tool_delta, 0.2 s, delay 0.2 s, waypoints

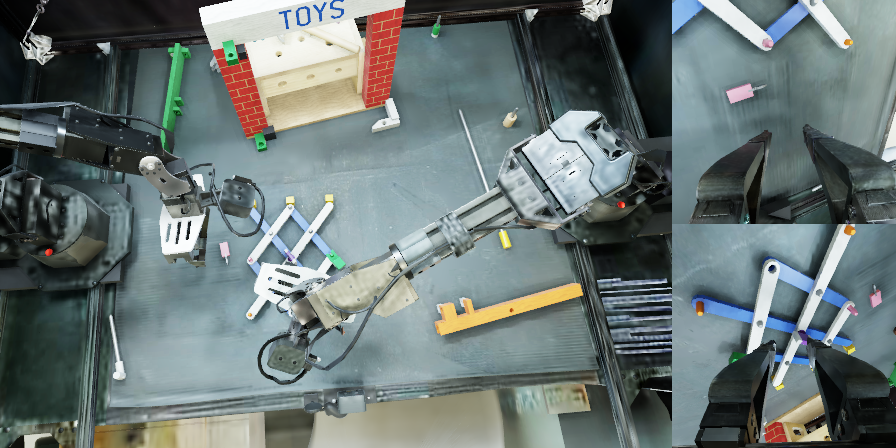R -68 747 155, -24 93 29, -91 -32 27, 26. L -233 746 201, 10 93 -36, 9 -37 -93, 25. Camera 818, -1 95 32, 100 1 0

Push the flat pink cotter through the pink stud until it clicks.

R509504505500501477501 L500498502500500523507
